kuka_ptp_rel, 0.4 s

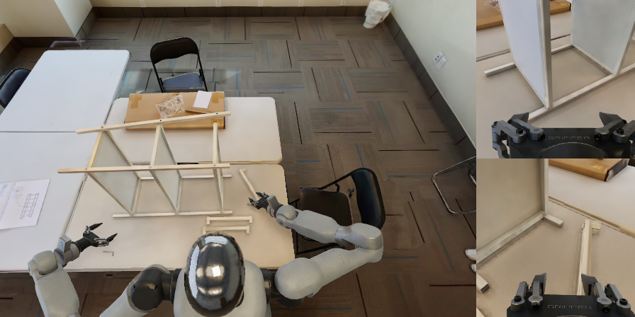R joints 2 27 -79 111 73 -7 16, 502 -143 78, 64 47 -61, 61 -79 3, 50. L joints 117 -46 -91 -86 -27 12 75, 298 576 150, 69 -42 -59, -51 -86 2, 102. Camera -97 -46 1387, 55 -1 -84, -1 -100 1

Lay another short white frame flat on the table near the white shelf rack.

R: PTP_REL {A1 -4.71, A2 0.75, A3 4.83, A4 -1.53, A5 3.52, A6 2.78, A7 5.72}
R: GRIP(50.0)
